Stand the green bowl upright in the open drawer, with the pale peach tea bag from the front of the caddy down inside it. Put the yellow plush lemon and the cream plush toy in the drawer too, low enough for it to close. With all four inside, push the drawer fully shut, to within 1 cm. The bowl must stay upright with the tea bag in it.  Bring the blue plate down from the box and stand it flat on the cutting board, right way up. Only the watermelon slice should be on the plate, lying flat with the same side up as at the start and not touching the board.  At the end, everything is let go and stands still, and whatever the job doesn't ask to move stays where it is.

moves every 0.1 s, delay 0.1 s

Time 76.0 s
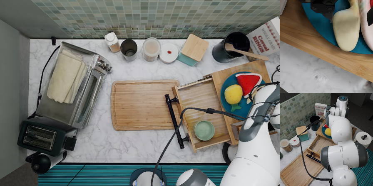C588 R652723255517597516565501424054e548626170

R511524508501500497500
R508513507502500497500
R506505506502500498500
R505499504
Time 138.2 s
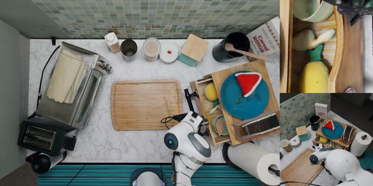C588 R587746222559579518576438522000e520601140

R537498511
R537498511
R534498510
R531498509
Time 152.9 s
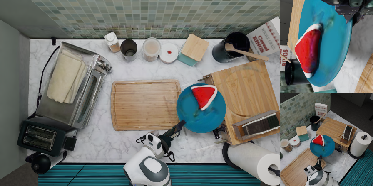C588 R552725219568552551541415533004e505600103

R461508508503501499496
R456513509503501499496
R461515511503501500496
R459520513
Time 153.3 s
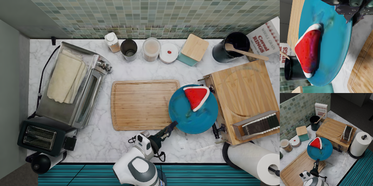C588 R543727218569551551539414532004e505600105

R457524516503502501496
R452527518502502501496
R457524518
R454527518502502501496
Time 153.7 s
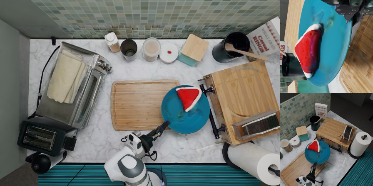C588 R533731218570550551539414531004e504599113

R453529517502503501496
R448530517502503501496
R454527516502502501496
R453529515502502501496
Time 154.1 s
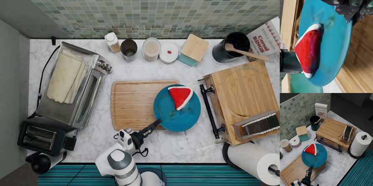C588 R523737220571550550540414531004e501599126

R452530513502503501496
R448532513503504501496
R455528512503503501496
R454530511503503501496
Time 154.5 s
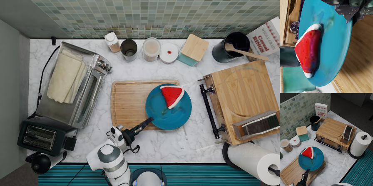C588 R513742221572551548540414530004e498601139

R457531509502503501496
R459529508503503500496
R462527508503503500496
R467526506503502500496
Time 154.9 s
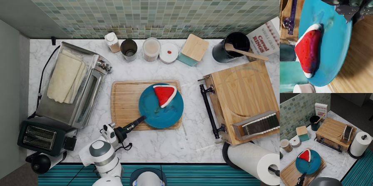C588 R503748223572551547541414530004e495604150

R473526505503502501496
R478523503503502501496
R482521503503502500496
R483518503504502500496
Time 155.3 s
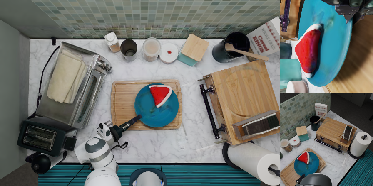C588 R498753223572551546541414531004e492608157

R485515503504501500496
R486515503504501500496
R488516503504501500496
R489517504504501500496
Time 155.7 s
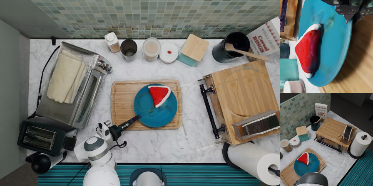C588 R497755223573551546541414531004e491610160

R489515504504501500496
R490513505504501500496
R490511506505500500496
R490509506505500500496
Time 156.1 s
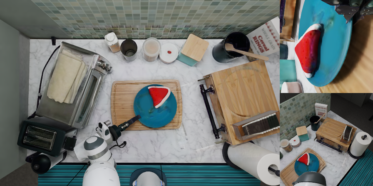C588 R497757222573552545542414531004e490611162

R490509506505500500514
R490509506505500500513
R491509506505500500513
R490510506504500501500
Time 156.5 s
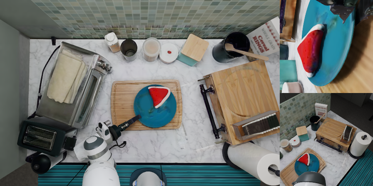C588 R497757222573551545541414530016e490611162

R490510506504500501500
R490511506504500501500
R490511505504500501500
R490511505504500501500
R490511505504500501500
R490511505504500501500
R490511505504500501500
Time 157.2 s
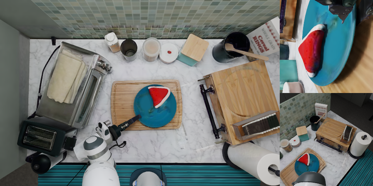C588 R496756223573551545541414530017e490611162

R491510505503499500500
R494510504
R497507504
R499505504
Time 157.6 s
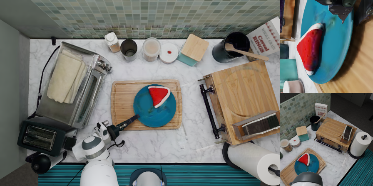C588 R494758223574550546542413528017e488613164

R500503504
R500502504
R500502504
R500502503
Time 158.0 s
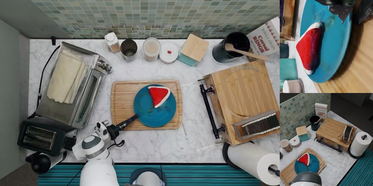C588 R494758223574550546541413527017e488614165

R500503501
R500502500
hold
hold
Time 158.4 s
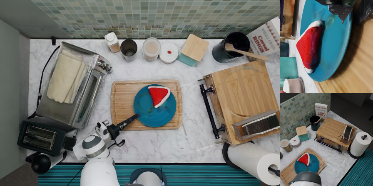C588 R494759224573549547541413527017e488614165

hold
R497496498500500501511
R495491497500500501511
R489485493500500501511
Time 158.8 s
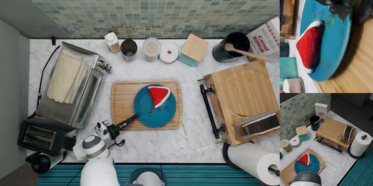C588 R494759224573549547541413527022e488614165

R483479489
R476468483
R474457478
R480439481499501500540
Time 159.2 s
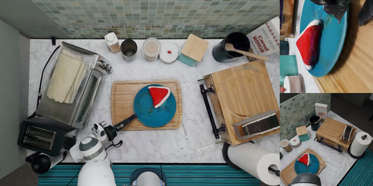C588 R489757222572550548542413527028e487612162

R489425486499501499540
R498424490499501499540
R505428491499501499538
R509449489498500499526
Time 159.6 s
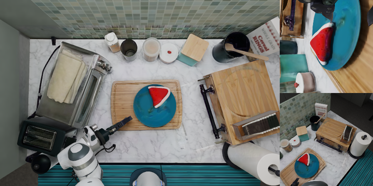C588 R483741221573550548542413526060e489606150

R510469487498500499513
R510485486
R508495485497501500500
R506497486496501500500
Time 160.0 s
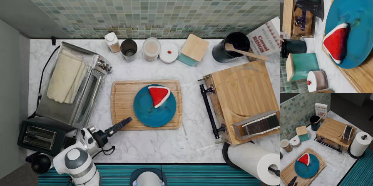C588 R484731221573548549541412525080e492602141

R504497488496501501500
R503496489497501501500
R503496489497501501500
R503496489497501501500
R503496489497501501500
R503496489497501501500
R503495491497501501500
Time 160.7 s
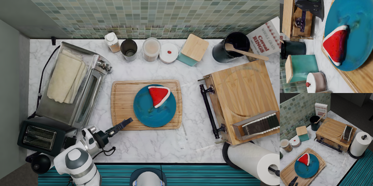C588 R485732220573548548541412525080e492602140

R502495494
R502496497
R502499499
hold
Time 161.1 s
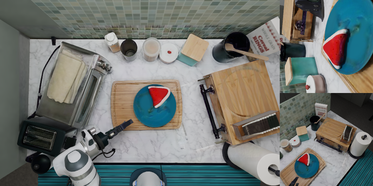C588 R485730218573549547541413526080e493601138

hold
hold
hold
hold
hold
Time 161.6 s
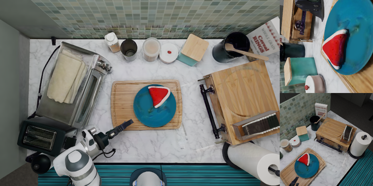C588 R485730218573550547542413527080e493601138

hold
hold
hold
hold
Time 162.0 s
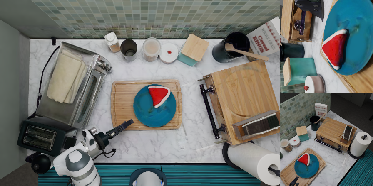C588 R485730218573550547542413527080e493601137

hold
hold
hold
hold
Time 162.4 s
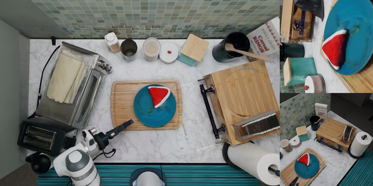C588 R485730218573550547542413527080e493601137

hold
hold
hold
hold
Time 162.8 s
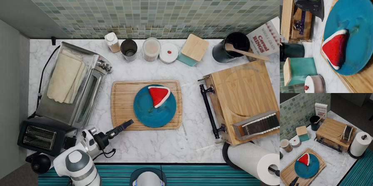C588 R485730218573550547542413527080e493601137

hold
hold
hold
hold
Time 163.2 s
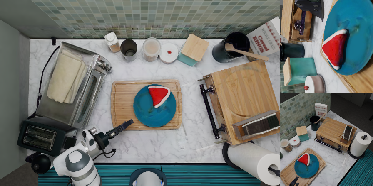C588 R485730218573550547542413527080e493601137

done
